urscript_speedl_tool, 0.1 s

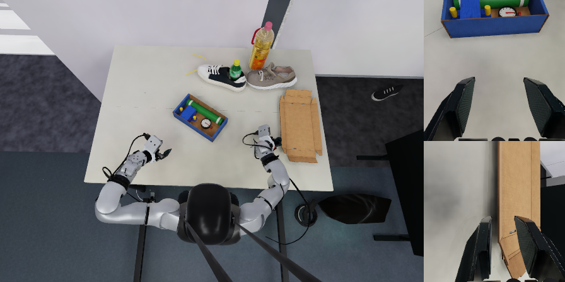R 332 957 337, 69 55 47, 63 -77 -2, 23. L -188 881 279, 52 62 59, 76 0 -66, 53. Camera 1000, 2 95 33, 100 -2 0

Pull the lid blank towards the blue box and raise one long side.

speedl(in_tool([0.000, 0.000, 0.000, 0.00, 0.00, 0.00]), a=5) # right
rq_move(180) # right
speedl(in_tool([0.000, 0.000, 0.000, 0.00, 0.00, 0.00]), a=5) # left
rq_move(87) # left
